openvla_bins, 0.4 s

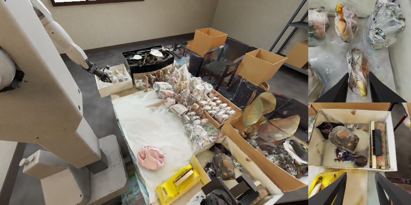R 251 317 428, 59 30 75, 46 64 -62, 49. L -396 -195 1102, 65 46 61, 33 55 -77, 35. Camera 721, 0 -69 -72

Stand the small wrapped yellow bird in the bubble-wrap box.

128 128 128 128 128 128 139 128 131 131 127 129 127 141
